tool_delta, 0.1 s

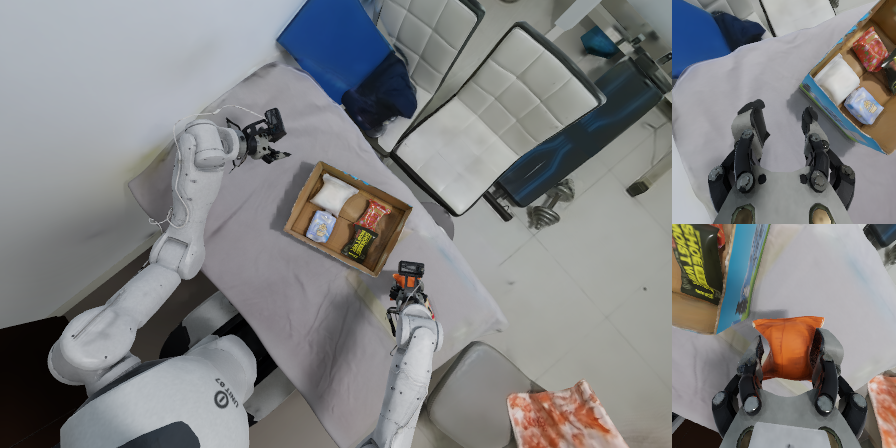R 210 1034 -105, 6 91 41, 99 -1 -12, 65. L -165 946 314, 67 71 22, 32 -1 -95, 47. Camera 1146, -1 100 8, 100 1 0

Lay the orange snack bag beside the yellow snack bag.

R484504534498500504493 L500500500500500500501
